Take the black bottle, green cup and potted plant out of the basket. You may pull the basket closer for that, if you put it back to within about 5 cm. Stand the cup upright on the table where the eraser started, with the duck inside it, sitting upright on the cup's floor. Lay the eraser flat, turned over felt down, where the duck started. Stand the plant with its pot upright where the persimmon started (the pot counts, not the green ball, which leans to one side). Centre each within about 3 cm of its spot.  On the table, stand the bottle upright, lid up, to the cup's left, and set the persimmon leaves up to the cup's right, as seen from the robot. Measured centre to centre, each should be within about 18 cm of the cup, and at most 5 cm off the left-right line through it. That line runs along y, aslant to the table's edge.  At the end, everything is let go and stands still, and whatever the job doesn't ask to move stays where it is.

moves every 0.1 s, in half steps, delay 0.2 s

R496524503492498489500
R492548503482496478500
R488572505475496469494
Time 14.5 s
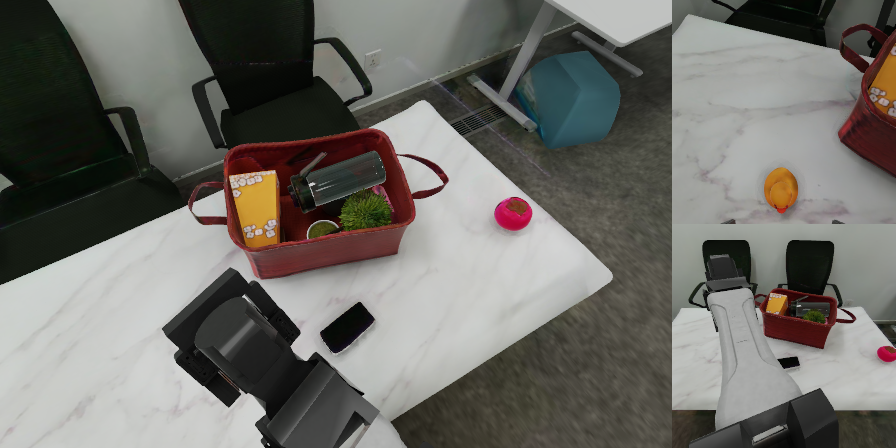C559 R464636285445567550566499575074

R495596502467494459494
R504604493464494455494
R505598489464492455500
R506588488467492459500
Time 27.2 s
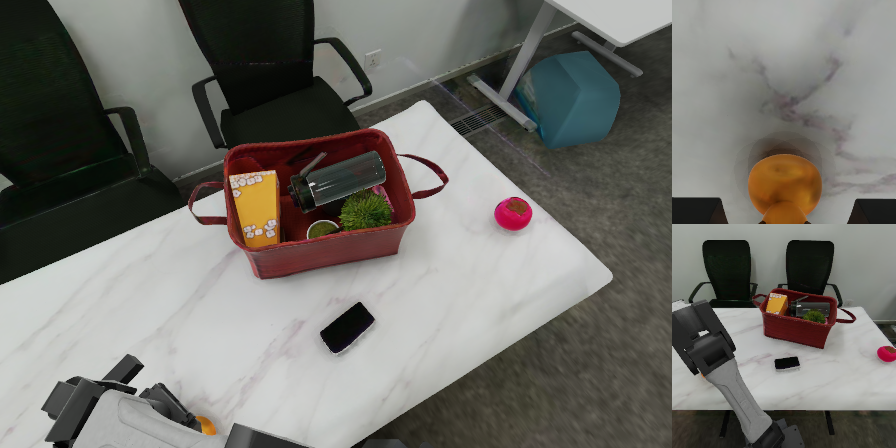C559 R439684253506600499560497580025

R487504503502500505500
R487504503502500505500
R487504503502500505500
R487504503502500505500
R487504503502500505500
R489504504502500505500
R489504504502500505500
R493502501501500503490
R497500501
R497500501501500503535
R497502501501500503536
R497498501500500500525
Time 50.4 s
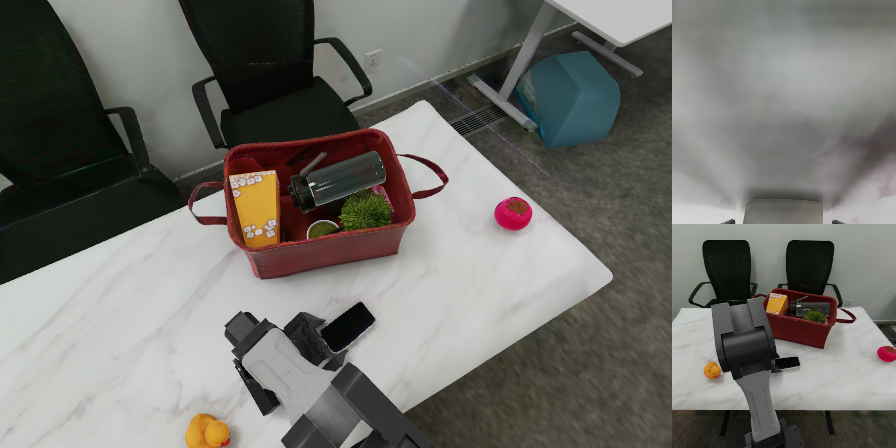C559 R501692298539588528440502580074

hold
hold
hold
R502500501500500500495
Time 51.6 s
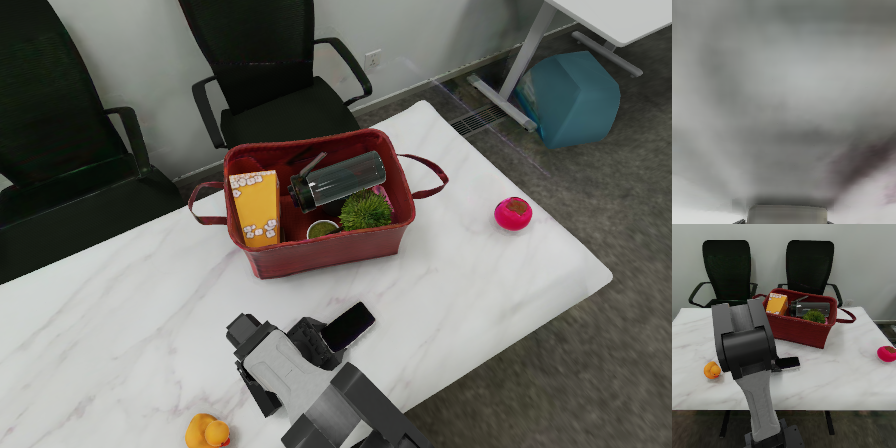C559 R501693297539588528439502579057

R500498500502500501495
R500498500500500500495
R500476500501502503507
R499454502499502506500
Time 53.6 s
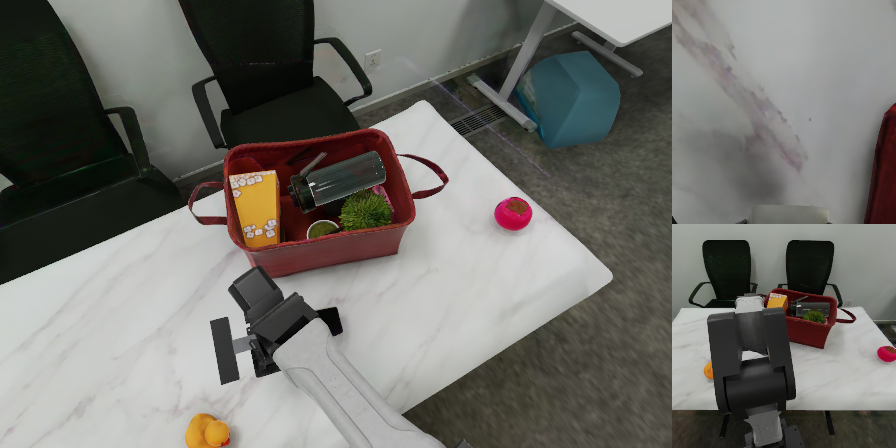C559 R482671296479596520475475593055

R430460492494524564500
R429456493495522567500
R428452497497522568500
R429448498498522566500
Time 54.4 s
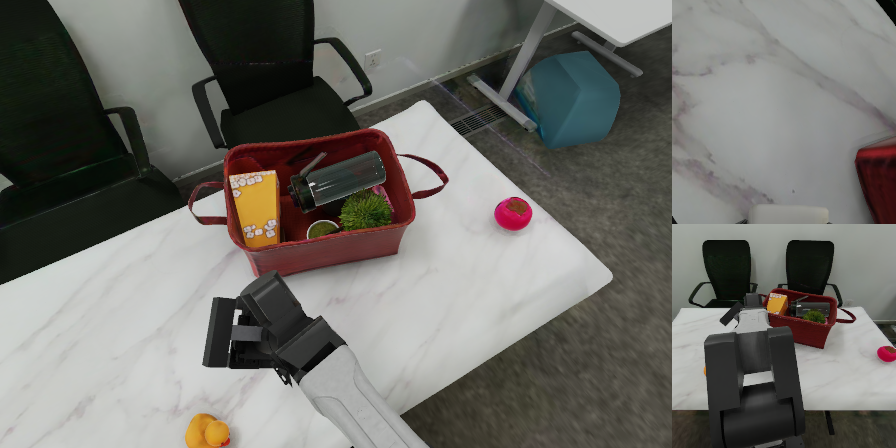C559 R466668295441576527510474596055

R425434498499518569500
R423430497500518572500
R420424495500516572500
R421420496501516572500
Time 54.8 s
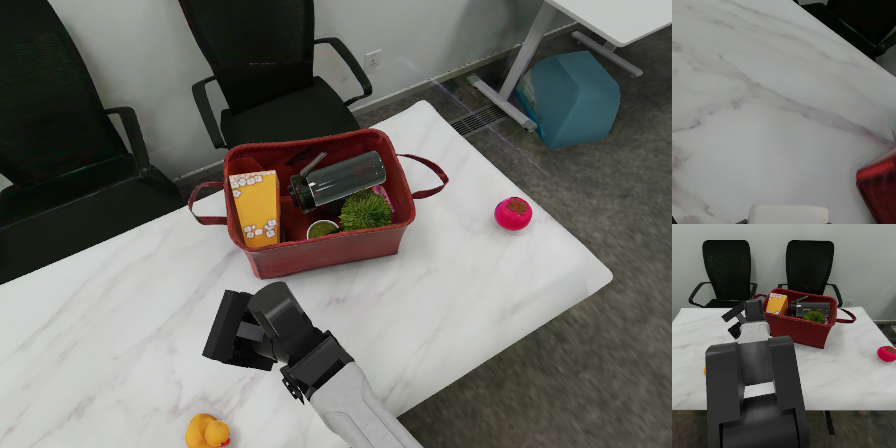C559 R459666296428560535528480594055

R425418498502516571500
R432422501504518567500
R446446504503514555500
R462474508503512542500
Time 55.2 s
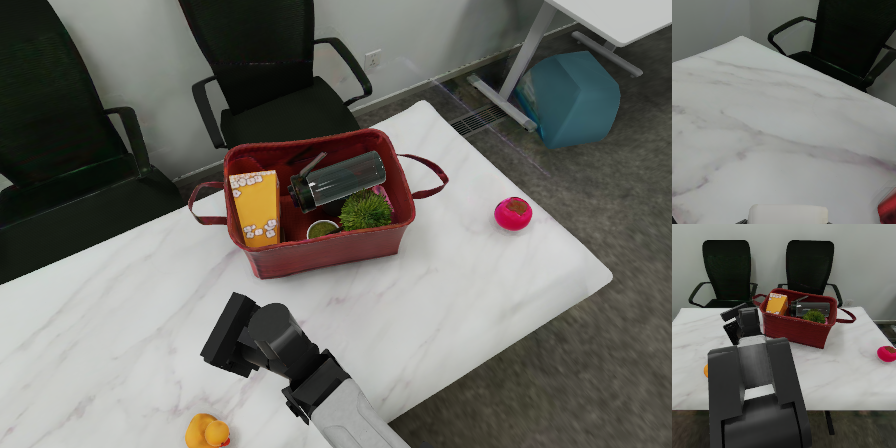C559 R450662295418540540540491591055

R478504509501508530500
R484516505501506521500
R487516504503502517500
R487514503503502515500
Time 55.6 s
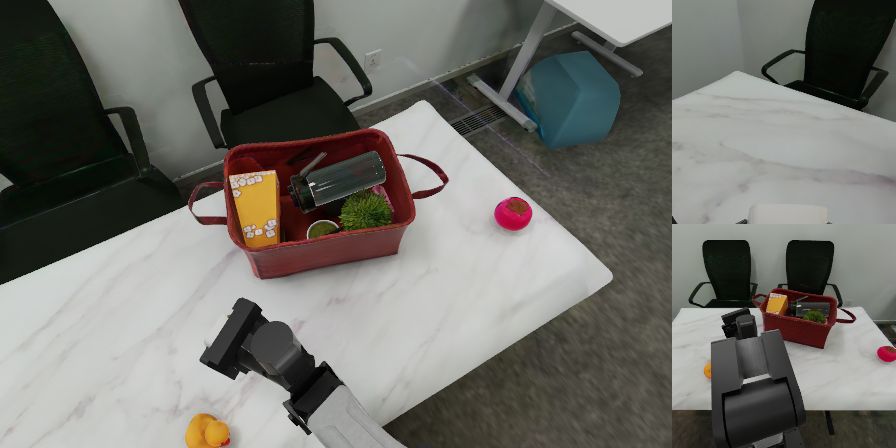C559 R446664295415527545546497589055

R488512501504500513500
R491512500504500511500
R505516491498500504500
R521522481491500495500
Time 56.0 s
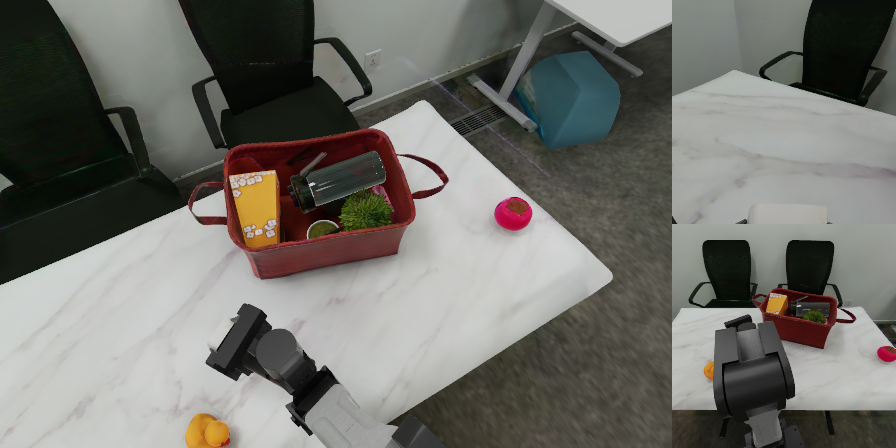C559 R445669296414523546547497588055

R532530476487500487500
R542538470483500480500
R547548465480500477500
R550556467478500473500
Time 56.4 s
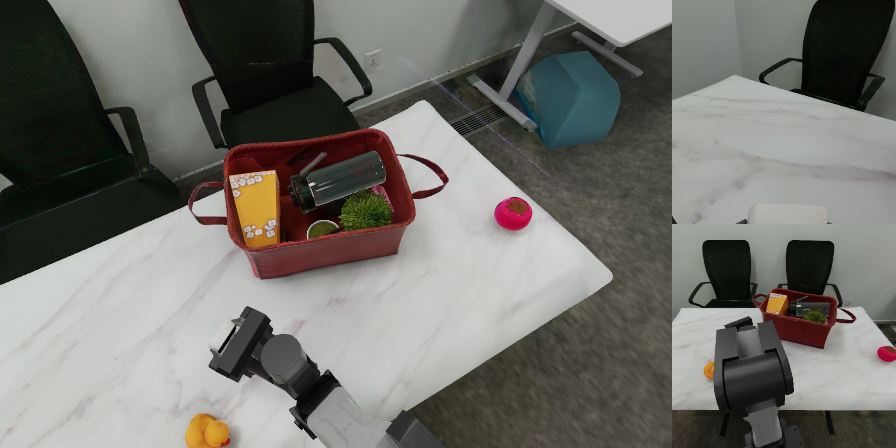C559 R446670295414521547547496588055

R552566468477500470500
R554576465474498467500
R555588463472498461500
R557600459468498457500
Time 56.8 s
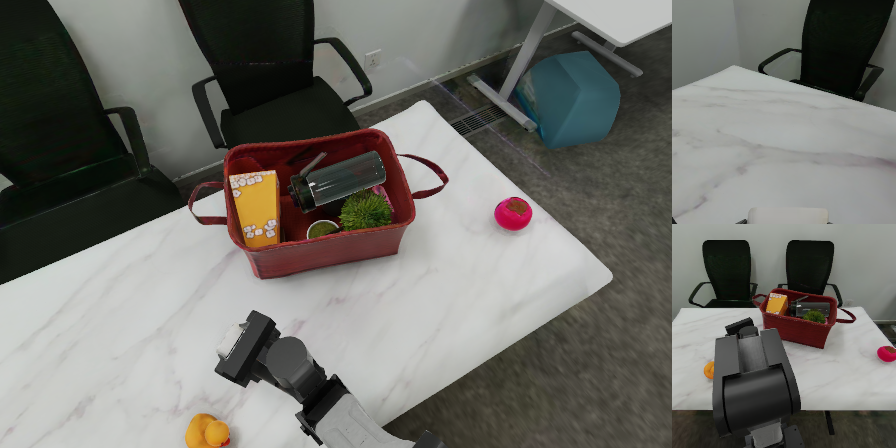C559 R450670293415525547547496588055

R557610459467498454500
R559616458464500452500
R559622458463500450500
R559620458464500452500
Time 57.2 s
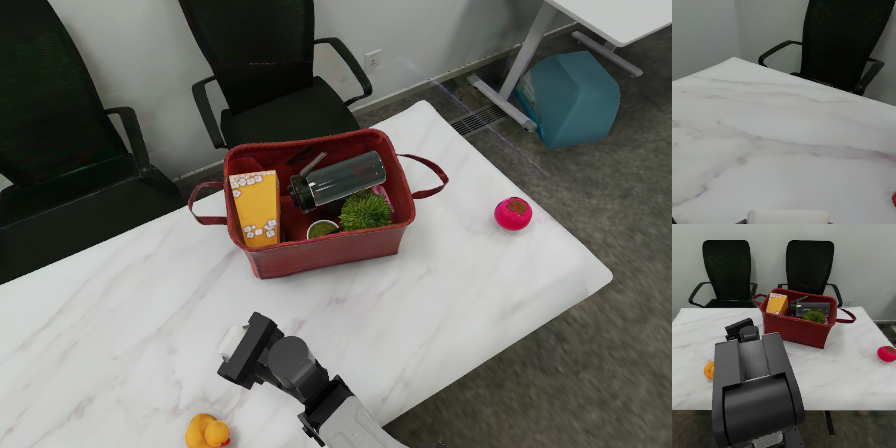C559 R451671293416529546547494588055

R562626457462502451500
R562624457463502454500
R561628455461502453500
R561630455459502452500
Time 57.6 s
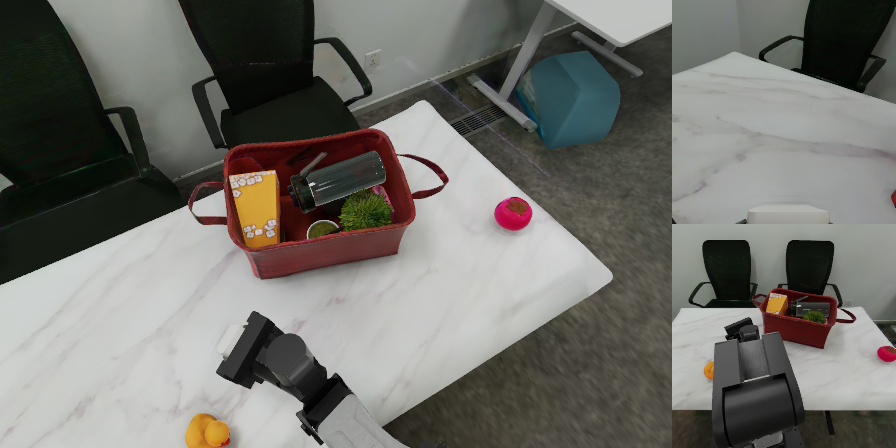C559 R451672293417531546546493589055

R561630455459502452500
R558624456461504453500
R547588465471502465500
R534560472479502476500
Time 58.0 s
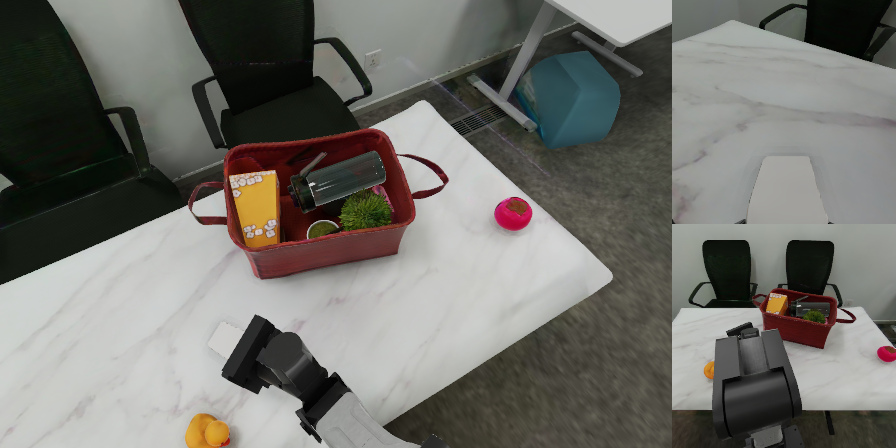C559 R455681290421544543546495589056

R527544478485502481500
R522536482486502484500
R522532484487500487500
R522530484488500487500
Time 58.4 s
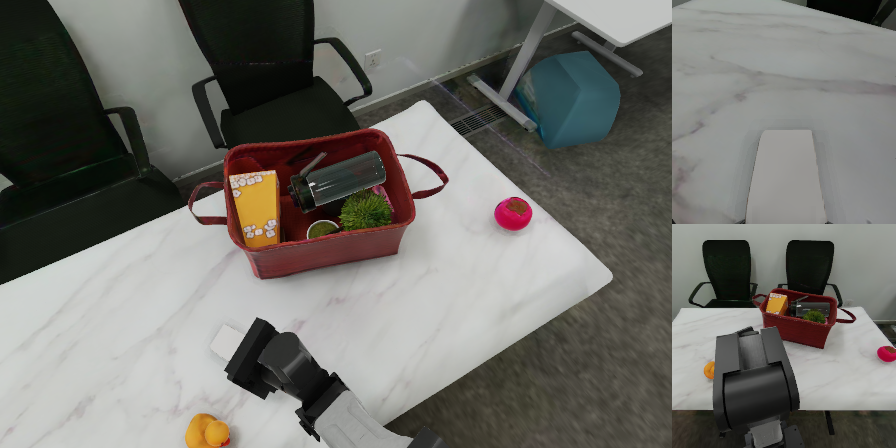C559 R457687289425552541546497589056

R519528485488500487500
R517526484488500487500
R517526484489500490500
R516524486489500490500
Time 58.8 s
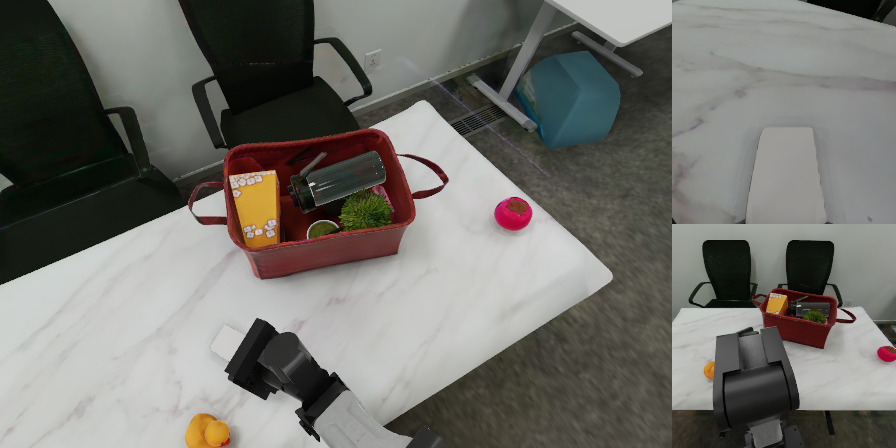C559 R458688289425553540546497589055

R516522486489500490500
R516522486489500490500
R516522486489500490500
R516522486489500490500
R515522488489500490500
R513520488491500491500
R512516490493500492500
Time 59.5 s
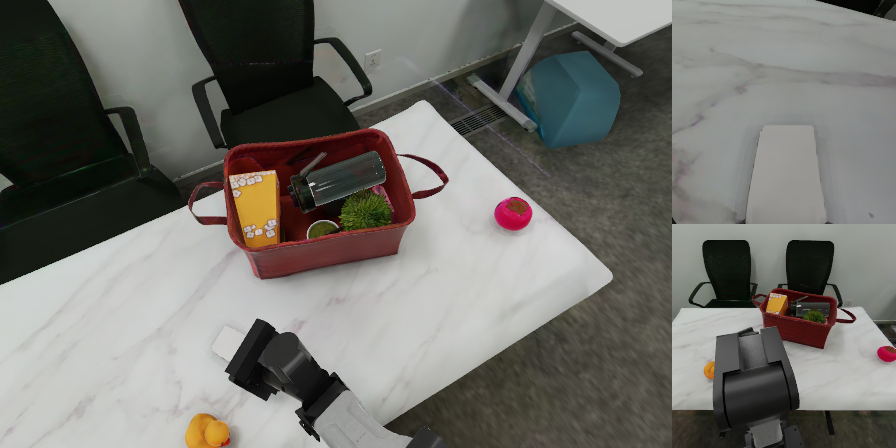C559 R458689288426554540546497589055

R508512493494502495500
R508512493494502495500
R507510495496502496500
R507510495496502496500
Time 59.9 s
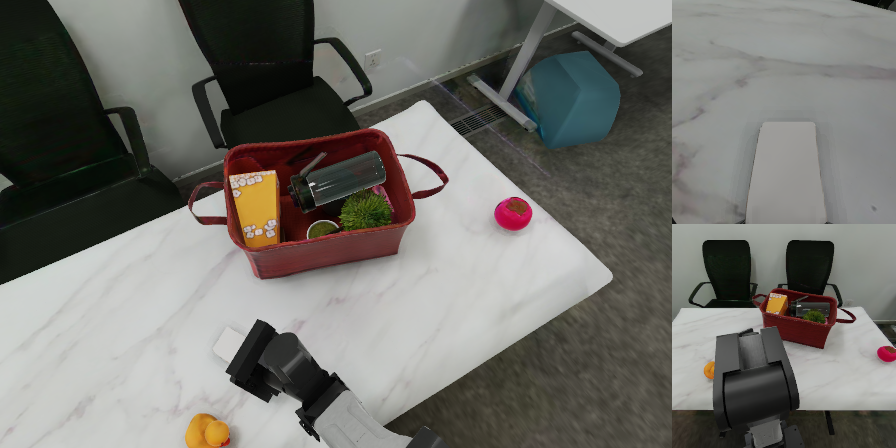C559 R459690287427556539546498589055

R507510495496502496500
R507510495496502496500
R507510495496502496500
R507510495496502496500
R506508496
R504506497
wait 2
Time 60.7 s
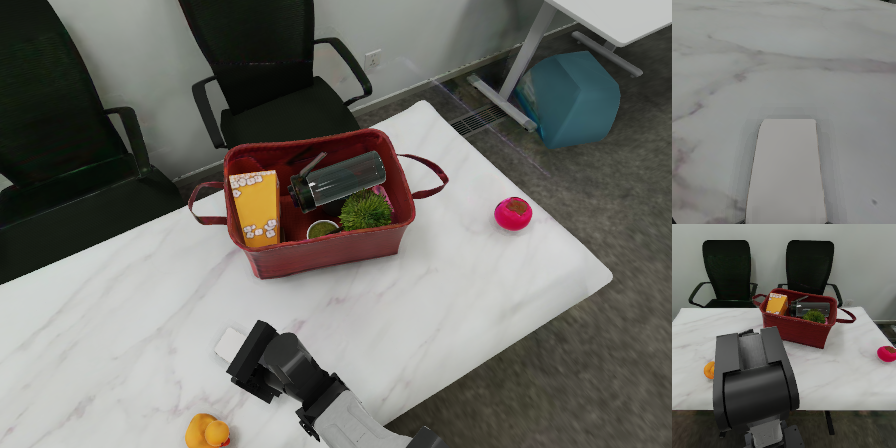C559 R460691287428558539546498589055

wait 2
R497498501499500502490
R496494503501498503490
R496496503501498503520
R495496502501498503521
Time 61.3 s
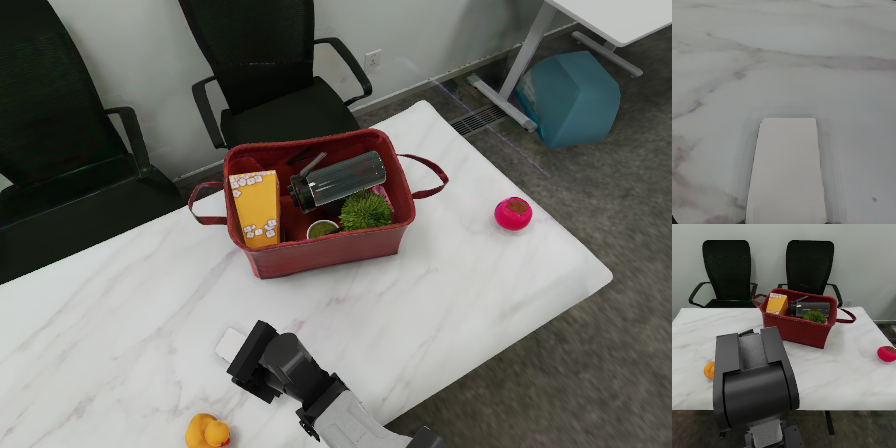C559 R460691287428558539546498589054

R495494502501500503515
R500500500500500500500
hold
hold
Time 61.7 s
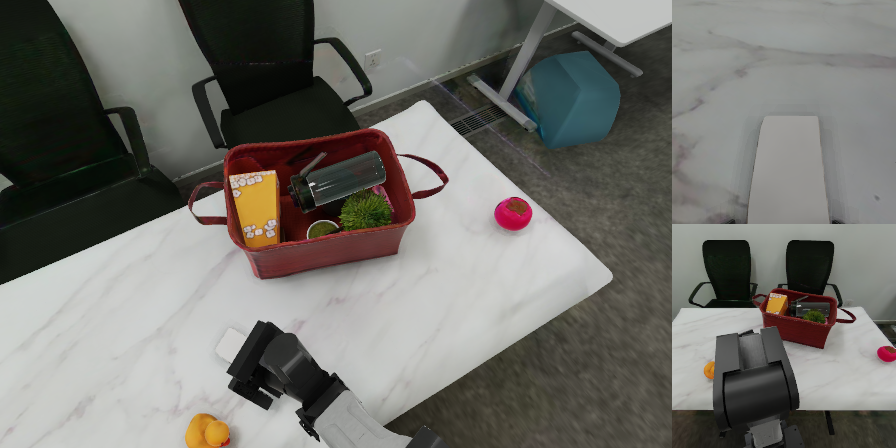C559 R460691286428559538546499589074

hold
R514476494
R528452485
R536414482
R531382487504500506500
R540386496505506507500
R546396506505514507500
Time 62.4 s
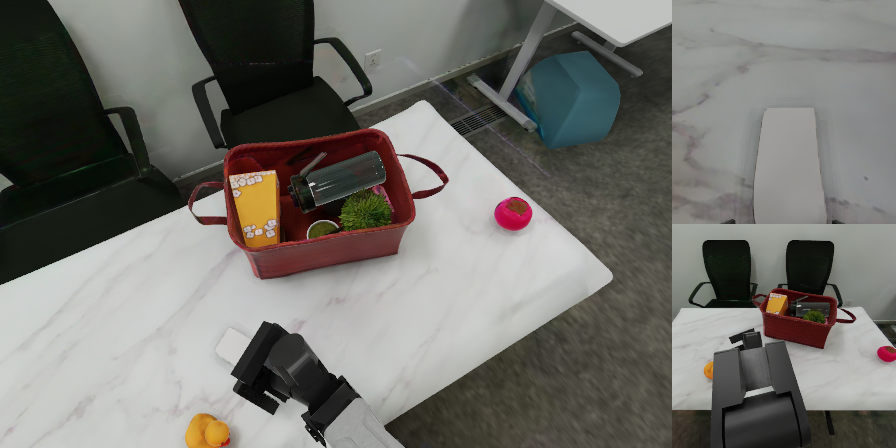C559 R465686284431561538548499588074

R564430510504524504500
R576458514503530504500
R563472516504528504500
R567482518504532506500
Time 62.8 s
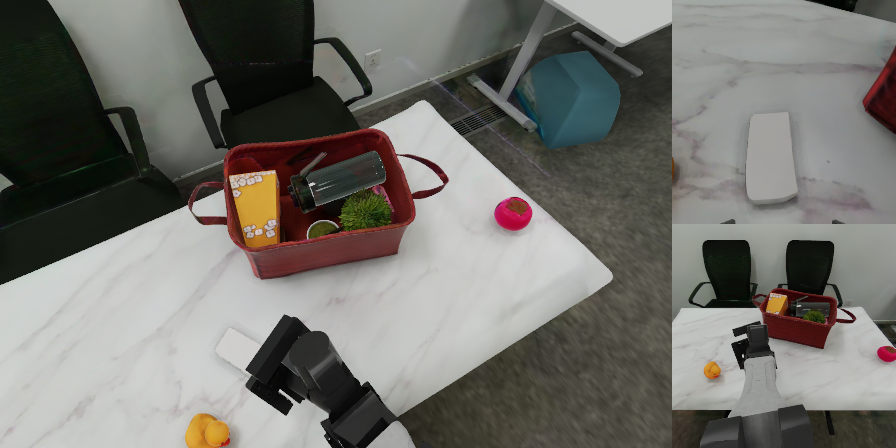C559 R474673284434560545555498583074

R573490515504534506500
R566488516504534506500
R568484521505536507500
R568484525507536508500
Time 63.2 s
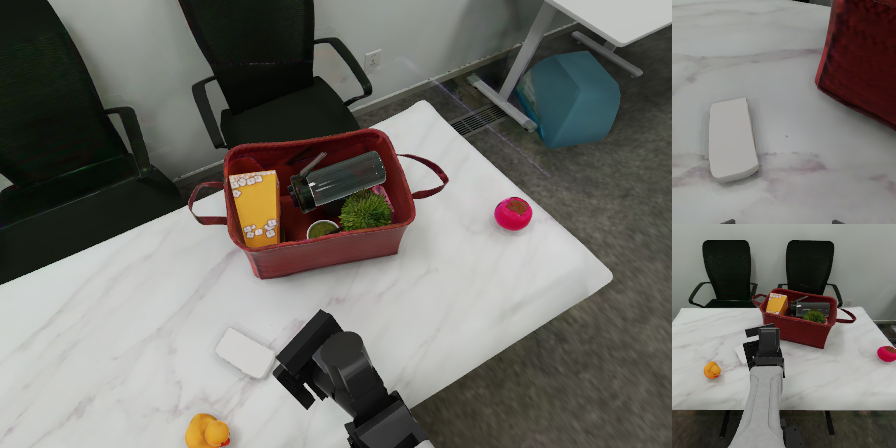C559 R487672287444561556569498572074

R562486524508532506500
R562486527508534506500
R566484533508536506500
R558482532510534507500
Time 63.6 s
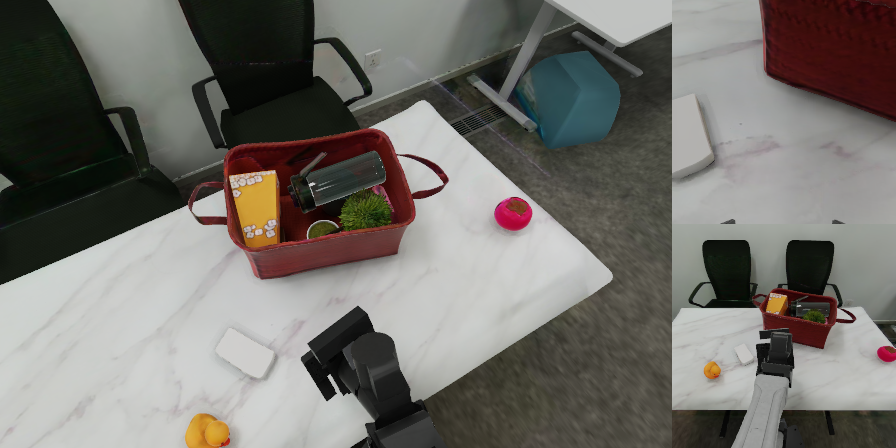C559 R499673290456561565582497558074

R560482537511536505500
R561482540512536506500
R548480538512530506500
R551480546514532507500
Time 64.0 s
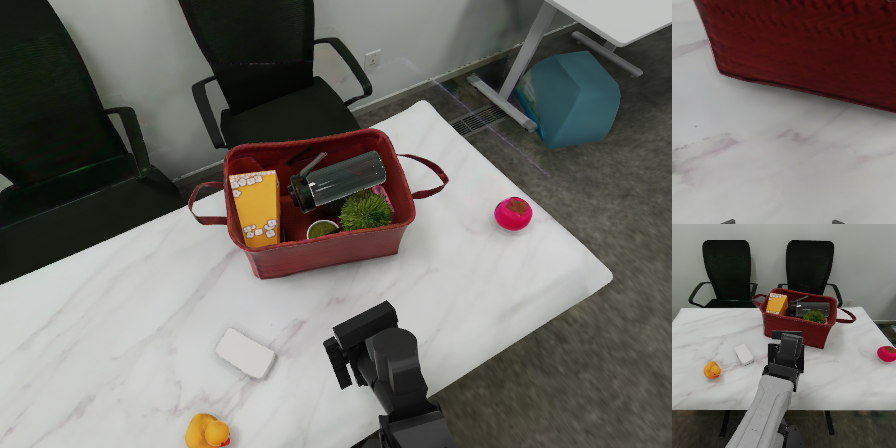C559 R510673294469562572591497542074

R555476555517534506500
R546472555518530505500
R551466564521534504500
R554458575525536504500
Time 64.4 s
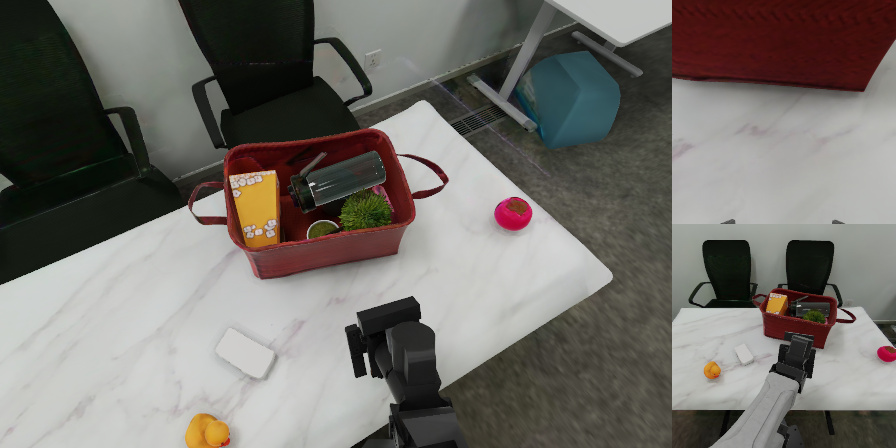C559 R520676297482565574597498525074

R549452572527532505500
R557440583529536504500
R561432596533540501500
R552432592533534501500
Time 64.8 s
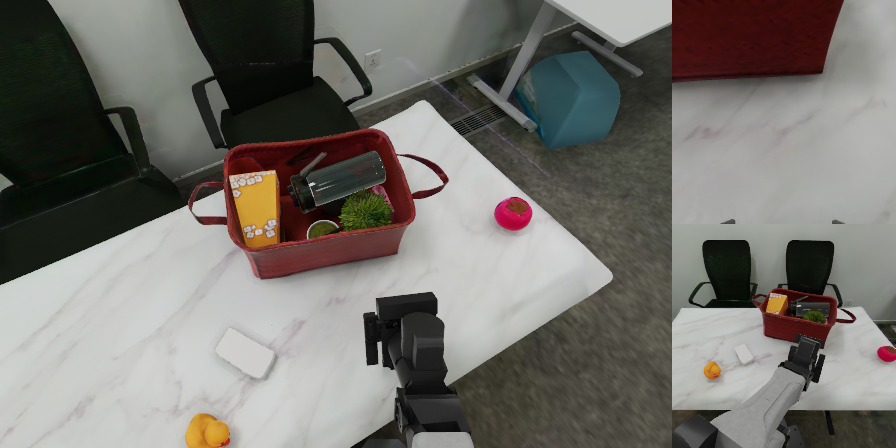C559 R528680300496568573600497509074

R559436592533536501500
R566438592533540501500
R559438588531534500500
R562436590531536500500
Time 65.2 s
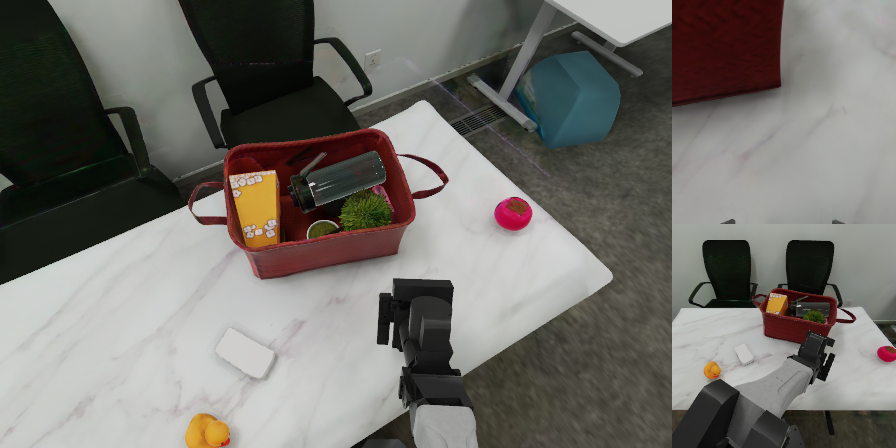C559 R537679307509567573600495492074

R567436594532538498500
R559440588531532500500
R563442588532534498500
R567442590530536497500
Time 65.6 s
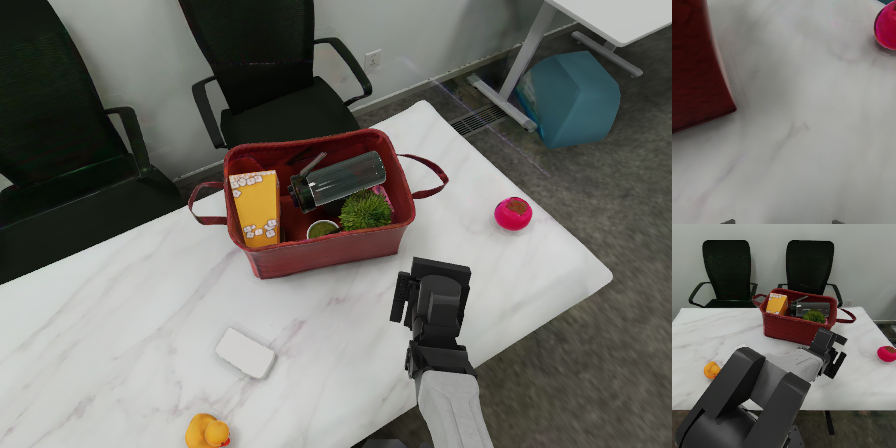C559 R547679315523566571596493474074

R570442596530536497500
R575442599530538497500
R578442598530538497500
R580444599530538497500
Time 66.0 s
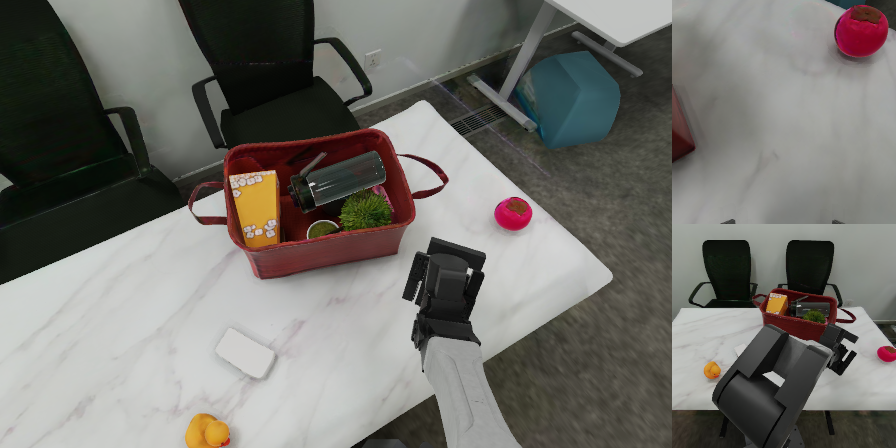C559 R556679323536565567591492459074

R580448599529538497500
R579450596526538497500
R579454592526538497500
R558460567521528499500
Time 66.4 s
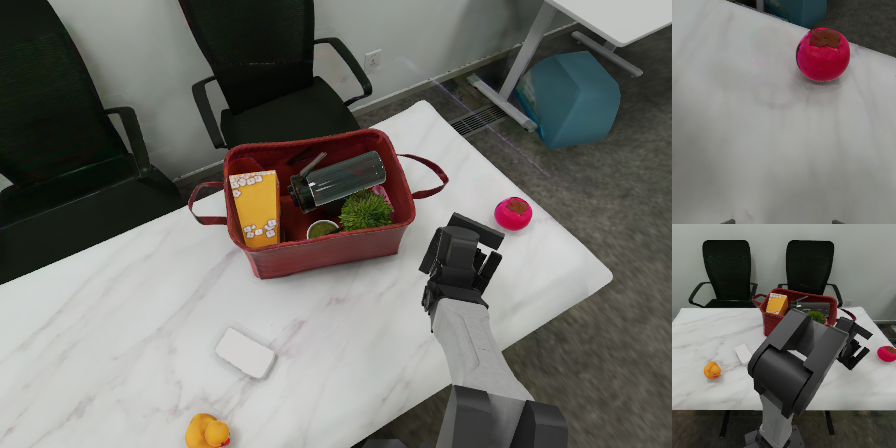C559 R567678334549562561582491443074

R557466560518528500500
R562472563516530499500
R574472576516534499500
R558472558516526499500
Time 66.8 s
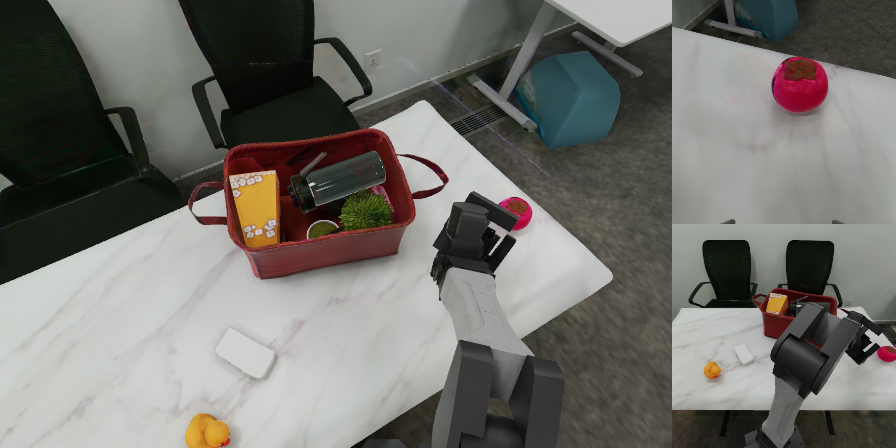C559 R577676343558560555573492432074

R554480552513526500500
R552488549513524500500
R554494557513524500500
R542492541513518500500
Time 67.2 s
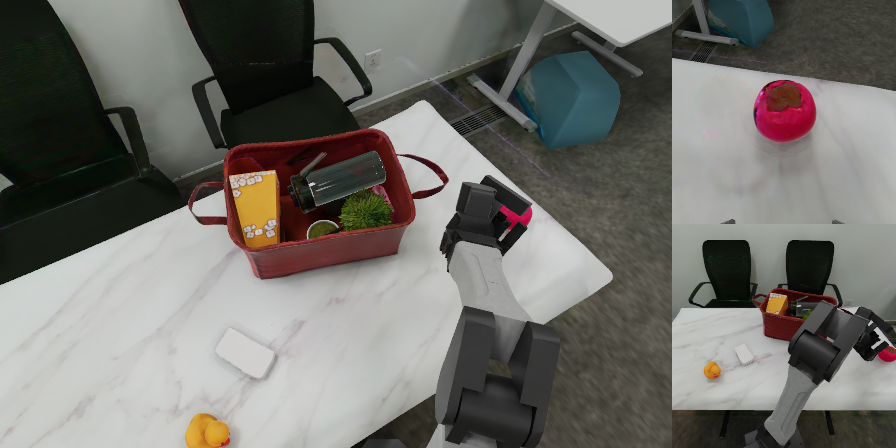C559 R585676351566559548563492423074

R532498530513514500500
R523498525516508499500
R520500531516506499500
R520498532519504498500
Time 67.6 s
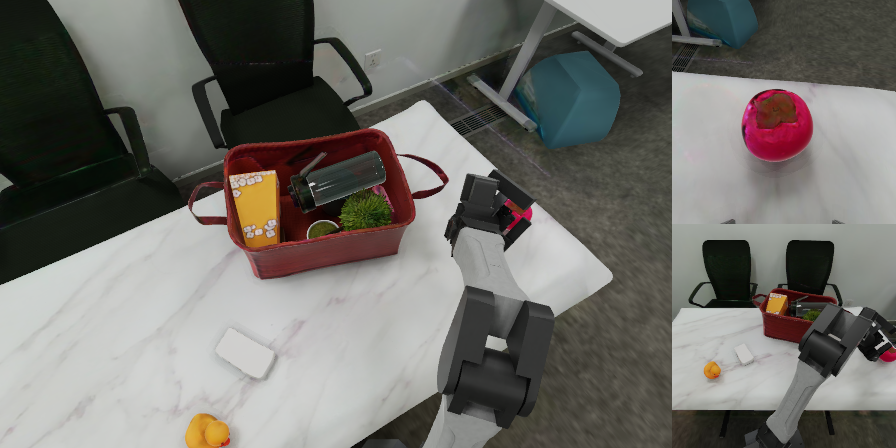C559 R590680354569559541557491418074

R520492535520504497500
R521484538521504497500
R522482540524504497500
R524482541524504497500
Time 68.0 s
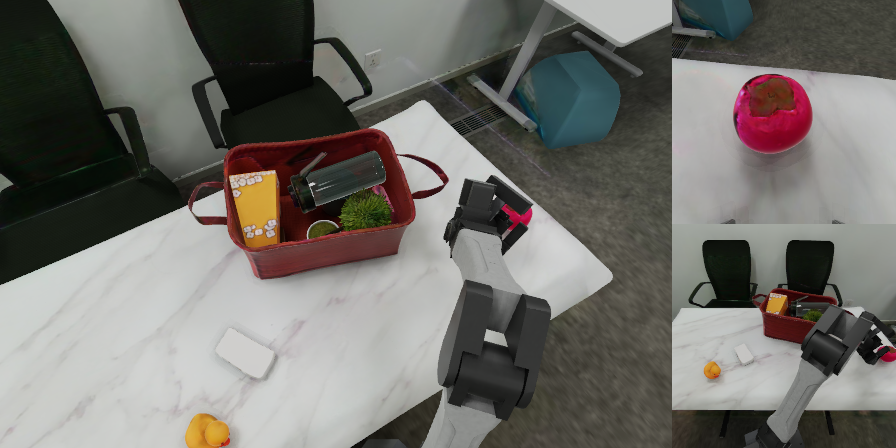C559 R591685353569561539556489418074

R523480543524502497500
R521474542524502497500
R519468543527502496500
R517464542527502496500
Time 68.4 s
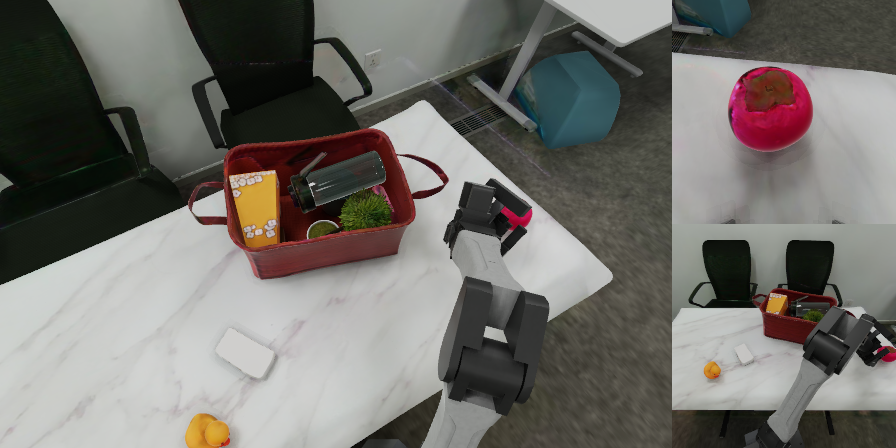C559 R592688353569561538555488418074

R517464542527502496500
R516466539524502497500
R515466537524502497500
R515468537521502497500
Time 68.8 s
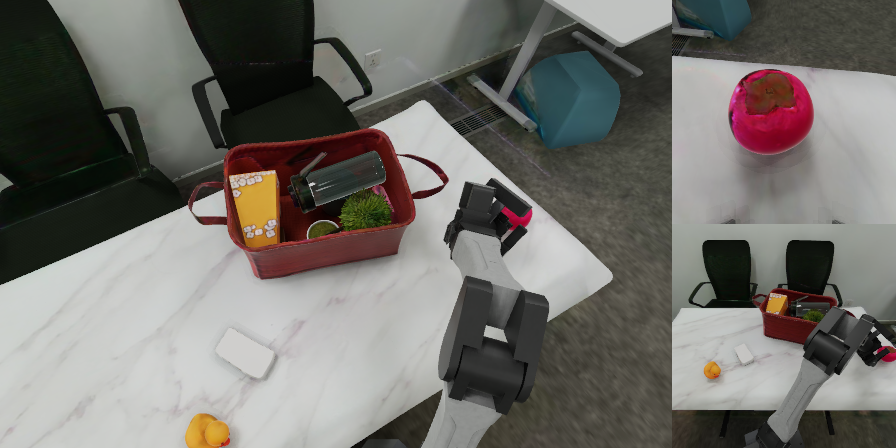C559 R592687354569561539555489417074

R515466537521502497500
R515466537521502497500
R515466537521502497500
R515468537521502497500
R515468537521502497500
R512470533521502497500
R511474530519500498500
R511476528519500498500
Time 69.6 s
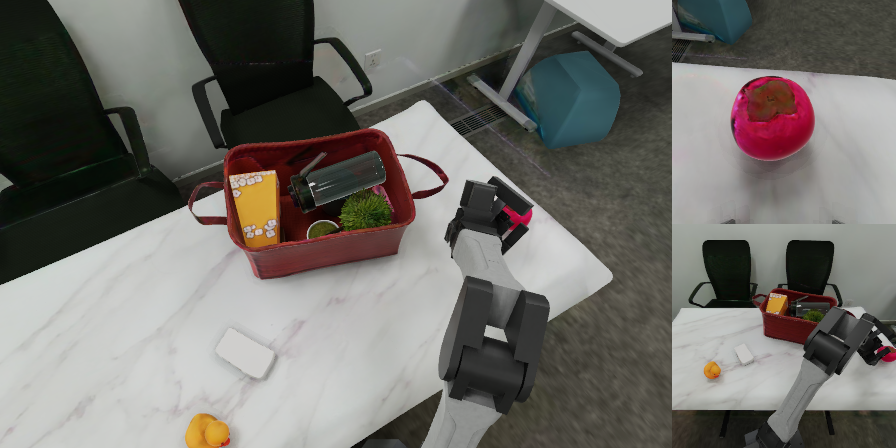C559 R593686355570560539555491417074

R511476528517500497500
R509478527517500497500
R509478527517500497500
R509478527517500497500
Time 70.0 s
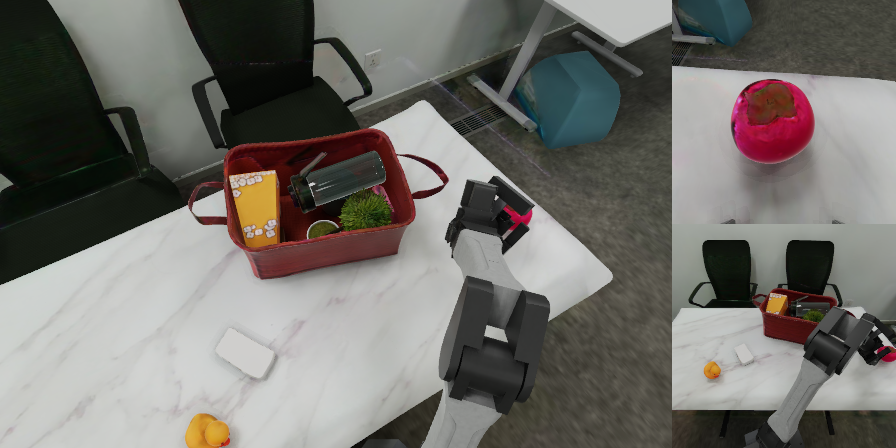C559 R593686355570559540555491417074

R509478527516500499500
R508480524516500499500
R508480524516500499500
R508480524516500499500
R508480524516500499500
R508480524516500499500
R506482523514500498500
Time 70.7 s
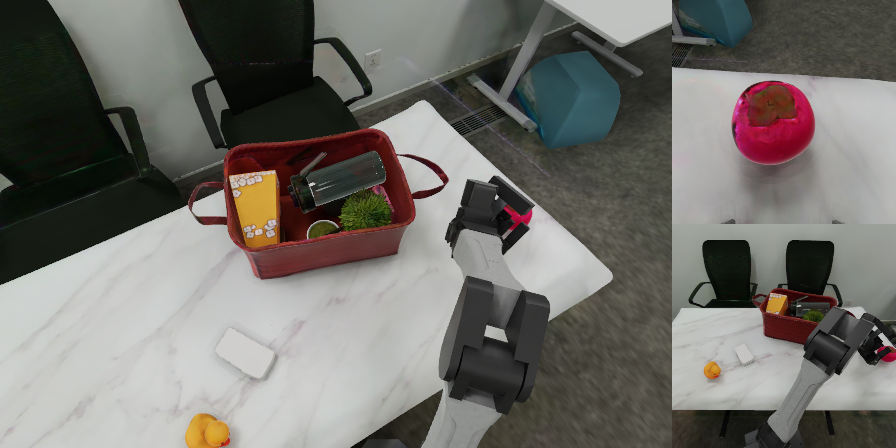C559 R593686356570559540555492417074

R503486520510498498500
R500490513507498499500
R499494511
R498496508
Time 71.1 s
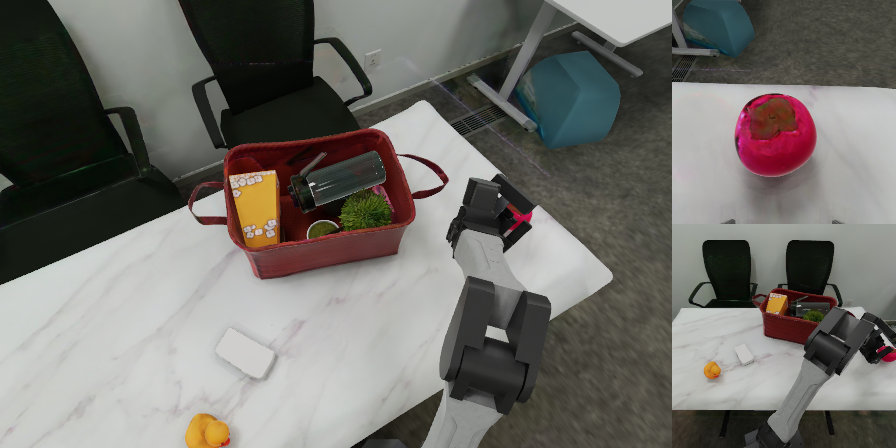C559 R594684357571556542554495416074

R496496507
R497498505
R497498505
R496502500497498501500
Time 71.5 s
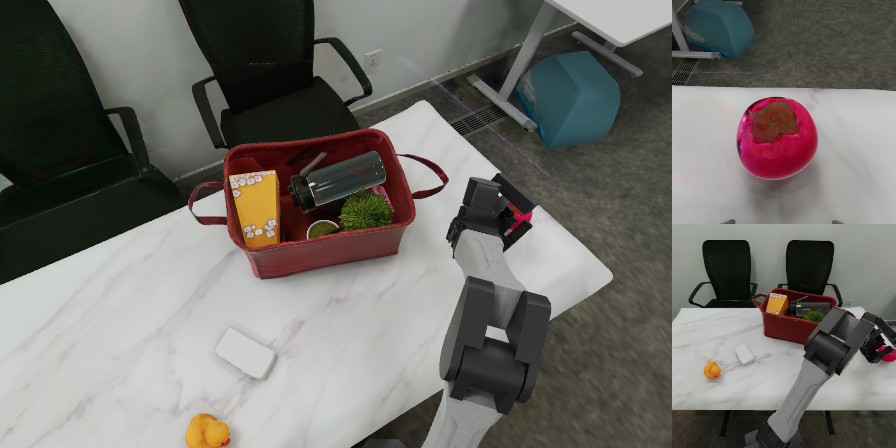C559 R595683358571555543554496416074

R492512489492498503500
R491516482487498503500
R490516484487498503500
R490516484487498503500
R492514485489498504500
R491512487490498502500
R491512487490498502500
R493512487490498502500
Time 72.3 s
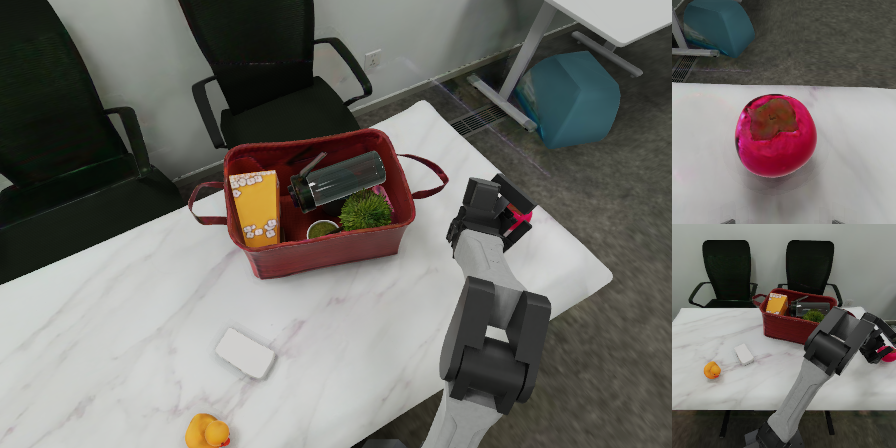C559 R594684357571556542554495416074

R493512487490498502500
R493512487490498502500
R493512487490498502500
R493512487490498502500
R492510489492498503500
R495508493495498502500
R495504497
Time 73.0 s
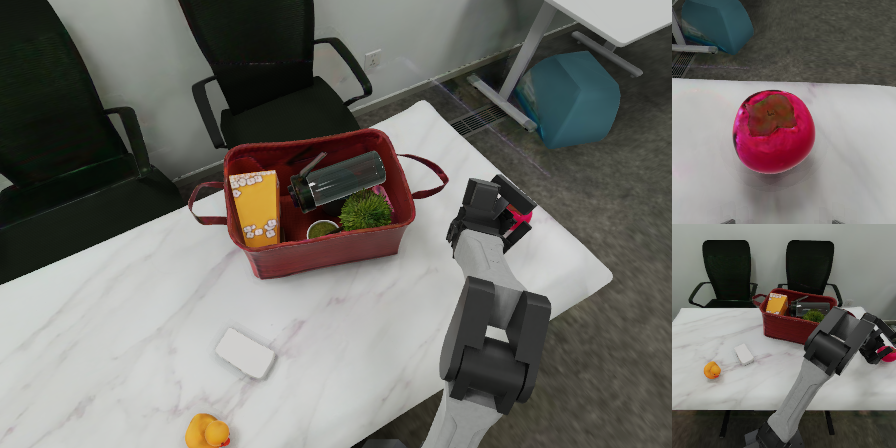C559 R594685356571557541554494416074

R496502500
R496502500
R496502500
hold
R496500500
hold
R496502500
R496502500
hold
R496500500
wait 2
R496502500
R505498512501502498500
R514496525504504500500
R522494536507508499500
R528490541510510498500
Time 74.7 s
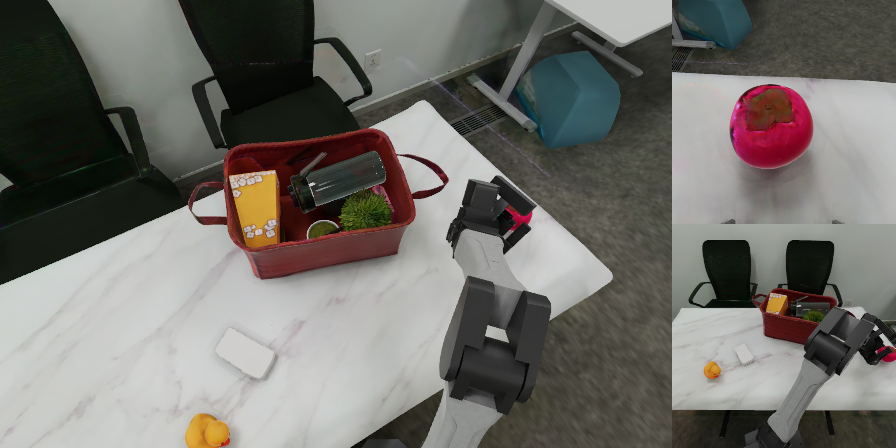C559 R594685356570558540554493416074

R532492534508512497500
R537492525505512498500
R530496511504510500500
R530498506503510499500
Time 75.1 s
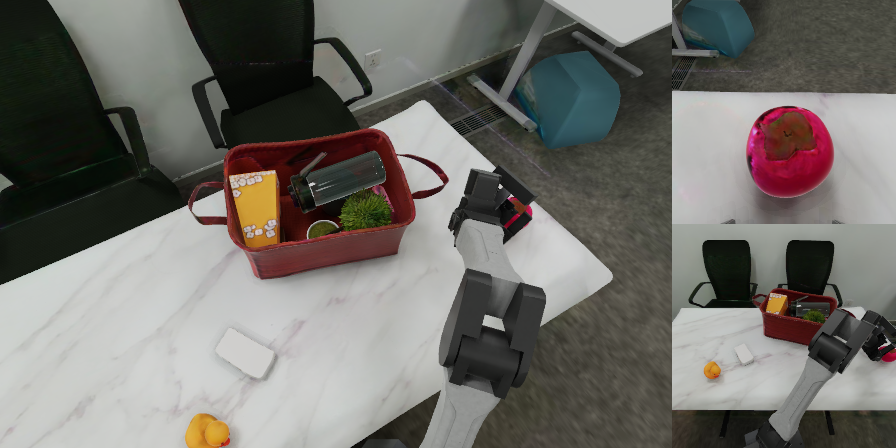C559 R597684363571556541553496415074

R529500506501508498500
R527500509503506499500
R521500504
R521500504
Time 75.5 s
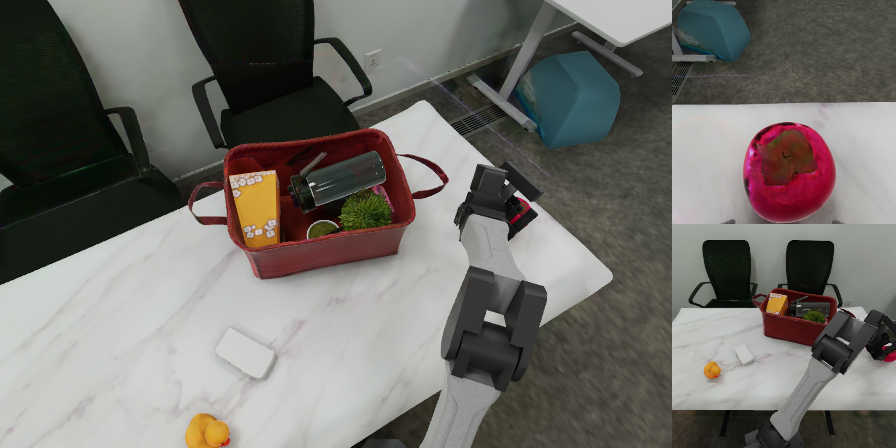C559 R600684365572556540551497414074

R521498506
R524498510
R522498509
R517500506
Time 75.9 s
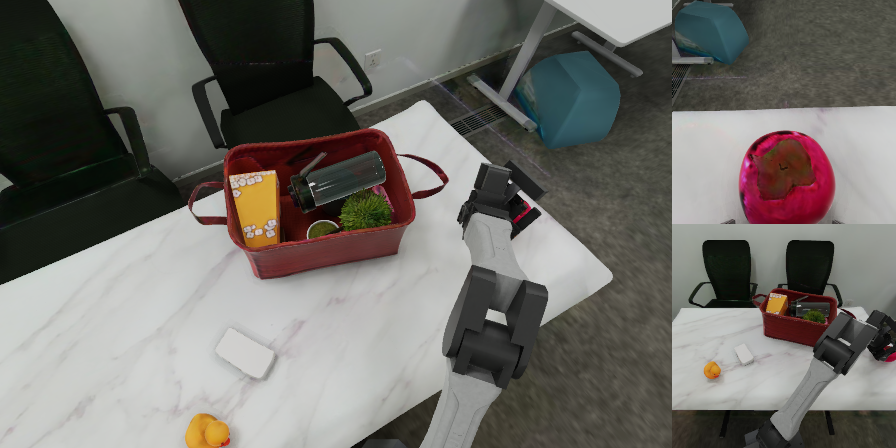C559 R603684366573556540550497413074

R512502504
R506502501
R505502503
R505502503
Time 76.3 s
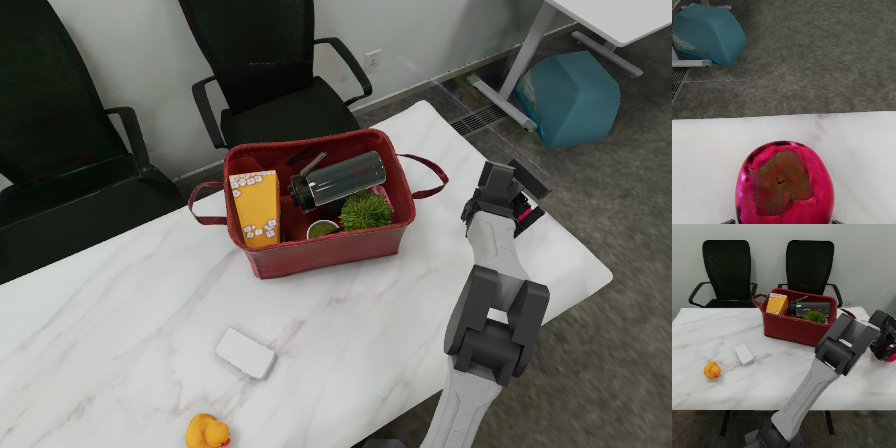C559 R605684367573555539549497413074

R505502503
R505500503
R505500503
R505500503
R505502503
R505500503
R505500503
R505500503
R505500503
R505500503
R505500503
R504502502
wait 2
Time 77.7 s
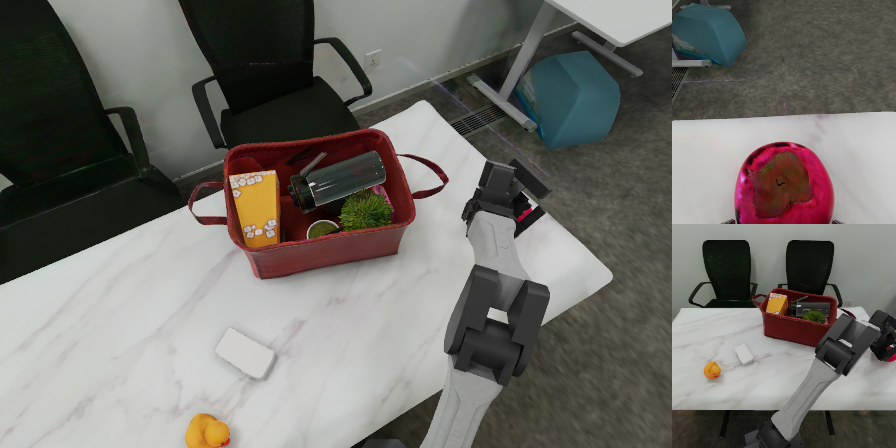C559 R605684367574555539548497413074

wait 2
R504500504
R507500508
R512500508
R511500505
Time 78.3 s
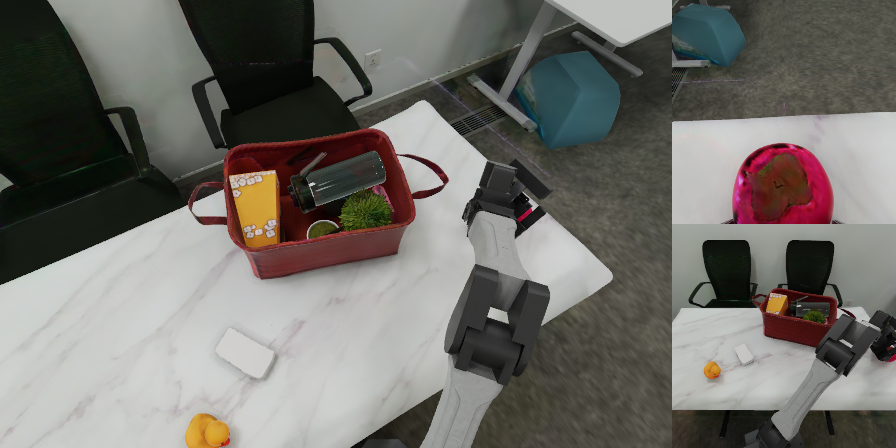C559 R606684367574555539548497412074

R507502504
R505502503
R502504501497498501495
R500504500497498501495
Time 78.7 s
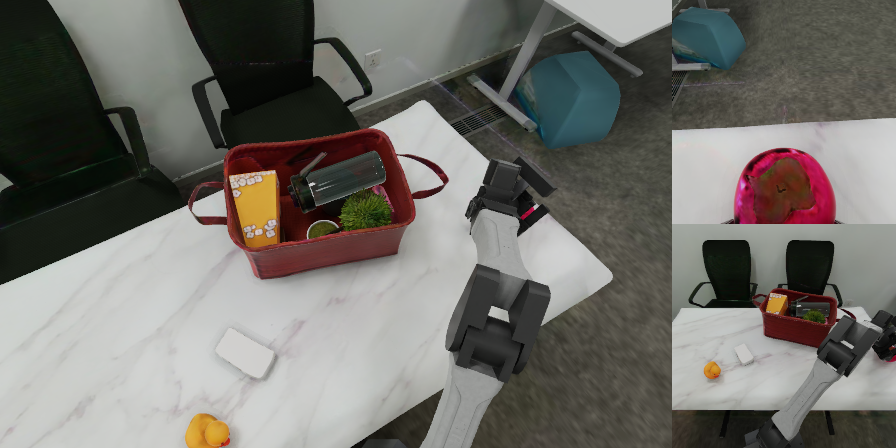C559 R608684368574555539548498412074

R498504499497498501495
R498504499497498501505
R499504497
R499504497
